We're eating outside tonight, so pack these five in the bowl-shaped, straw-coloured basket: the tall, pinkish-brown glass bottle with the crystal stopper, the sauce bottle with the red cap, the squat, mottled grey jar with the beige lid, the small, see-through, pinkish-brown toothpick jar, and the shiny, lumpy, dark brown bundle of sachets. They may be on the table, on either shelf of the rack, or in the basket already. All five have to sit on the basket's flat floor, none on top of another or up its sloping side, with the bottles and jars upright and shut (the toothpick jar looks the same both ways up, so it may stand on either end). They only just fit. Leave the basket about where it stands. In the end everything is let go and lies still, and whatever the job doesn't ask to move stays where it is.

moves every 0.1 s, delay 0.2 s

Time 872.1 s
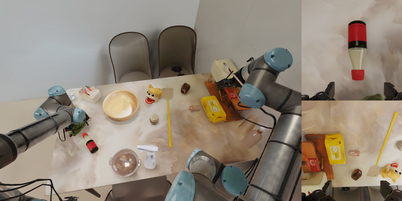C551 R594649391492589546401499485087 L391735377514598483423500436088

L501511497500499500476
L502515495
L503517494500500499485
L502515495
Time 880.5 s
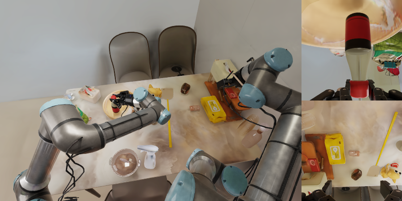C551 R594649391492589546401499485087 L437706418409526534465499406034

L496521495
L498519497
L499521498
L499523499
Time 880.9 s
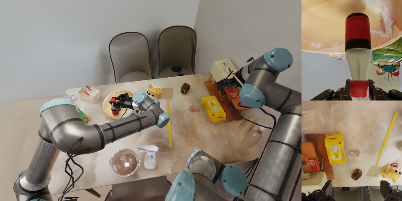C551 R594649391492589546401499485087 L436711417410526534465500406034

L499521499
L499519499
L499517499
L499514499
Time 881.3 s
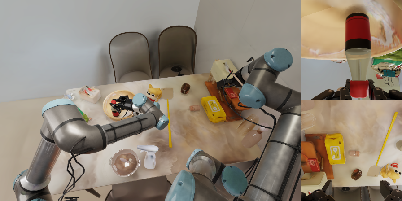C551 R594649391492589546401499485087 L436715417410526534465500406034

L500511499
L500508499500500500515
L500505499500500500515
L499503499500500500515
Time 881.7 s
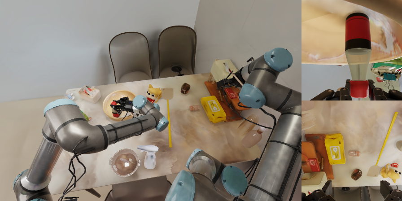C551 R594649391492589546401499485087 L436718417410526534465500406034

L499503499500499500515
L499503499500499500515
hold
L505496498
